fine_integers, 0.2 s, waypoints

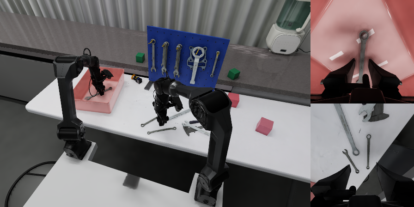R 237 -25 90, 3 5 -100, -86 -51 -5, 70. L 380 411 18, 0 0 -100, -58 -81 0, 37. Camera -303 -180 765, 66 22 -72, 32 -95 0
23676,-2473,9039,-26817,15221,-91,6976,37969,41079,1803,29857,-9641,25,3659

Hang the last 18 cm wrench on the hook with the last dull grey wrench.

22669,-3570,9529,-27223,15449,66,6974,37969,41079,1803,29856,-9642,25,3509
